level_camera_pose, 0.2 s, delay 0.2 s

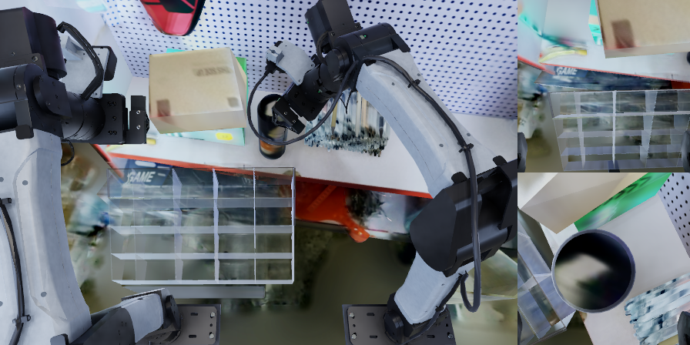R 54 583 421, -41 87 27, 56 1 83, 98. L -236 478 310, 2 88 48, 100 -1 -2, 98. Camera 798, -1 91 42, 100 2 0
R513646355459587527556501583098 L441620328502588548600499498098

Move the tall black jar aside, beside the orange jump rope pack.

R509656357459588526555501583098
